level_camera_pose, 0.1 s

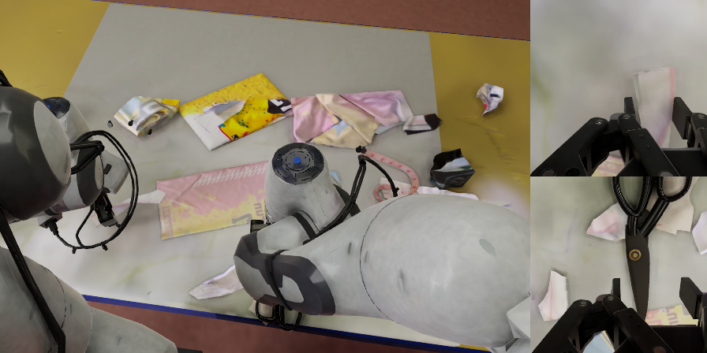R 44 854 351, 1 100 7, -100 1 4, 58. L -338 910 445, 0 100 -5, -45 4 89, 39. Camera 968, 0 86 51, 100 0 0
R511713338501600507400501504058 L415728361500600495455504589039

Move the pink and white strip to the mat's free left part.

R511724336500600502400500503058 L406728361501600500452501588000
